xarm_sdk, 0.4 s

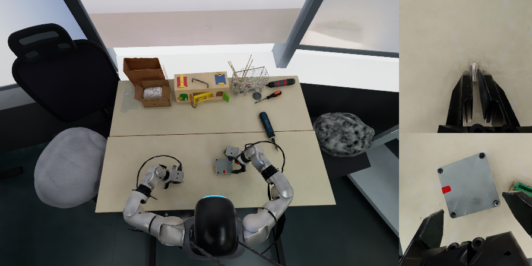R 292 -106 81, -5 50 -86, 100 6 -2, 78. L 223 149 14, -10 -55 -83, -98 18 0, 8. Camera 26 42 1040, 41 0 -91, 0 -100 -1
right.set_servo_cartesian([292.4, -106.1, 80.8, -179.0, -30.2, 93.1])
right.set_gripper_position(835)
left.set_servo_cartesian([222.6, 148.8, 14.1, 179.9, -34.3, -100.0])
left.set_gripper_position(82)

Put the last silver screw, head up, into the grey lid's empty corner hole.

right.set_servo_cartesian([291.9, -103.6, 76.9, -179.0, -30.5, 93.0])
right.set_gripper_position(850)
left.set_gripper_position(162)
